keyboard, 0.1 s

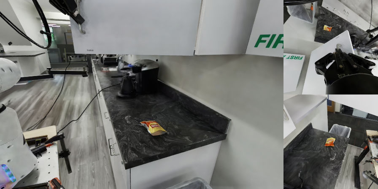R -216 -64 530, 50 72 48, -70 0 72, 10. Camera 707, 1 36 93, 100 -2 0

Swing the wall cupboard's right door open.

> x10
